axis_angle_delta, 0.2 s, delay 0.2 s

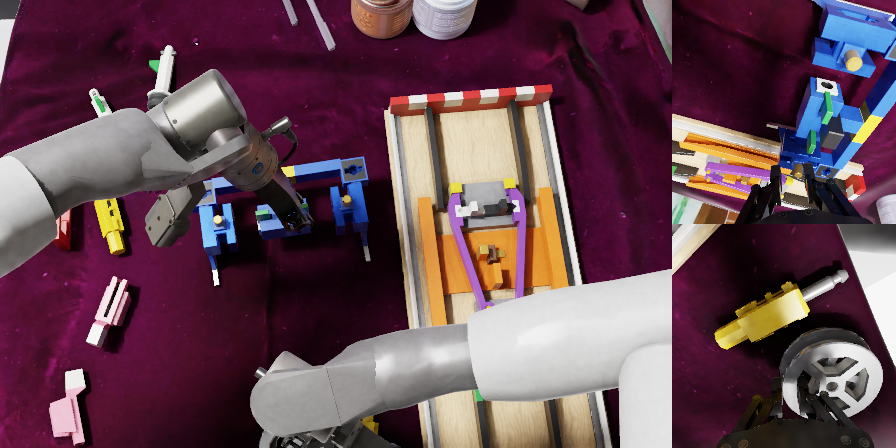R 234 46 32, 0 0 -100, -88 47 0, 14. L 463 75 140, 0 -31 -95, 87 46 -15, 21. Camera 126 13 1113, 32 2 -95, 6 -100 0

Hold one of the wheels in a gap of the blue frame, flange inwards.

right position: 0.0 0.0 0.0; gripper: 0.0
left position: -2.2 0.5 0.8; rotation: -0.74 0.09 0.67 17.2
